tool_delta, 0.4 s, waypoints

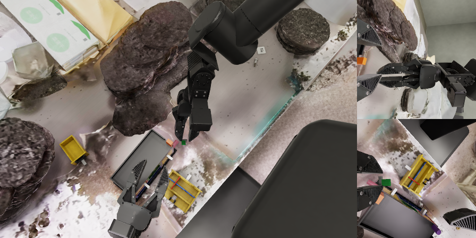R 15 755 197, -11 90 -42, -99 -12 1, 21. L -62 689 98, 32 19 93, 95 0 -32, 51. Camera 946, 0 95 31, 100 0 0

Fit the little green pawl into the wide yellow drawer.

R533534484496508520479 L500500500500500500499
